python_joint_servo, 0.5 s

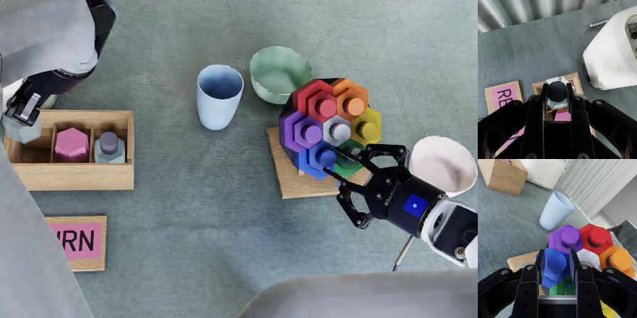R joints -11 -27 35 -88 99 -11 -2, 429 -121 110, 74 60 -30, 65 -51 57, 33. L joints -85 24 -117 -56 129 58 51, 505 341 164, 16 51 -85, 96 -28 1, 27. Camera -24 178 845, 53 -17 -83, -11 -99 13
right.servo_j([-0.184, -0.475, 0.617, -1.541, 1.721, -0.198, -0.028])
right.gripper.move(0.033)
left.servo_j([-1.478, 0.427, -2.038, -0.984, 2.257, 1.019, 0.898])
left.gripper.move(0.027)

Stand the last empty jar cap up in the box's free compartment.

right.gripper.move(0.032)
left.servo_j([-1.497, 0.362, -2.181, -0.932, 2.298, 0.963, 0.815])
left.gripper.move(0.000)
